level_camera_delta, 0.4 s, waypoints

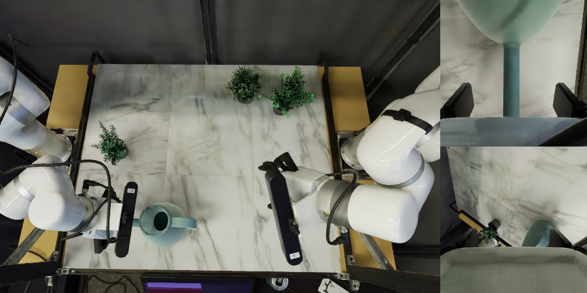R 105 652 133, -54 77 33, 25 52 -82, 89. L -302 839 67, 11 99 -1, -5 0 -100, 88. Camera 971, -1 94 33, 100 1 0

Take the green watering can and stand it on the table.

L502525501501499501481
